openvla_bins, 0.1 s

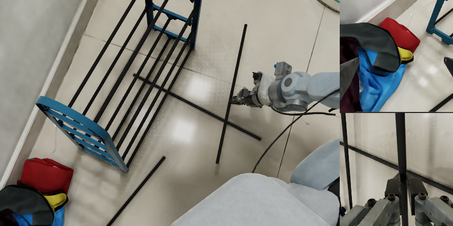R 207 -38 1419, -52 11 85, 83 33 46, 8. L -347 338 1174, -27 -57 77, 94 -33 8, 101. Camera 1455, 0 -27 -96

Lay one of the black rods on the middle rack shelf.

119 132 121 129 124 129 0 128 128 128 128 128 128 255
